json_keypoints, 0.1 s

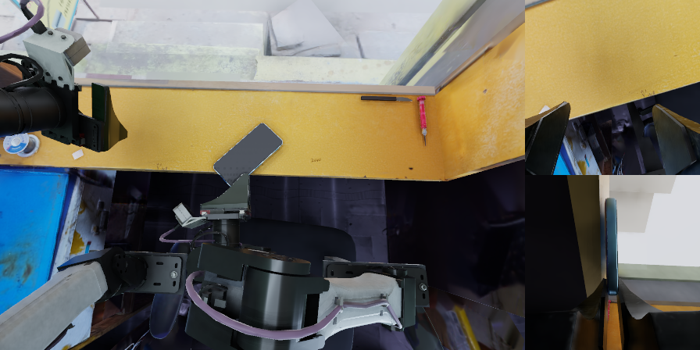R 204 34 11, 100 7 -6, 5 5 100, 9. L 273 287 140, 53 -18 -83, -32 -95 1, 86. Camera 92 -24 557, 22 3 -97, 4 -100 -2
{"right": {"points": [84.8, 25.7, 17.5, 203.6, 32.9, -3.5, 205.1, 34.2, 25.3]}, "left": {"points": [208.7, 308.9, 239.2, 256.0, 236.5, 140.5, 289.5, 337.2, 139.7]}}

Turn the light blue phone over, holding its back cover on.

{"right": {"points": [81.7, 26.0, 22.0, 201.1, 30.7, 6.7, 202.0, 31.0, 26.7]}, "left": {"points": [208.7, 309.0, 239.0, 255.9, 235.9, 140.5, 289.7, 337.4, 139.6]}}
